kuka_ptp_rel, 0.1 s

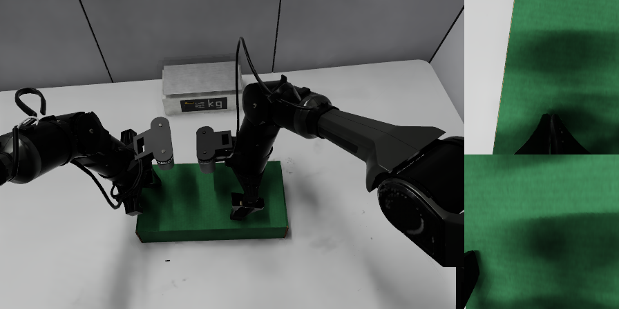R joints 28 122 -92 19 65 -66, 329 -46 63, -17 28 -94, 98 -3 -19, 100. L joints -18 107 -66 -22 40 79, 349 97 84, 16 -35 -92, -99 -7 -14, 0. Camera 12 -8 677, 54 -6 -84, -10 -99 0

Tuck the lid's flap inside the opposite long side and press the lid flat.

R: PTP_REL {A1 0.03, A2 0.02, A3 0.23, A4 0.02, A5 -0.21, A6 -0.09}
R: GRIP(100.1)
L: PTP_REL {A1 -0.04, A2 0.04, A3 -0.06, A4 0.01, A5 0.00, A6 -0.04}
